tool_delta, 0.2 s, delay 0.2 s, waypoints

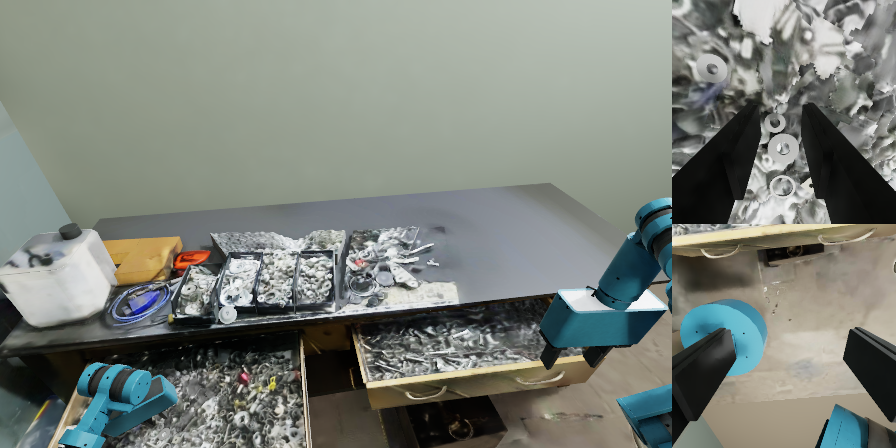R 413 525 323, 1 100 -1, 100 -1 4, 72. L -452 860 372, -3 98 21, 85 -8 51, 26. Base. Camera 706, 0 58 81, 100 0 0

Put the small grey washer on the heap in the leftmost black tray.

R500500500500500501500 L499499504500500500499 B500500500
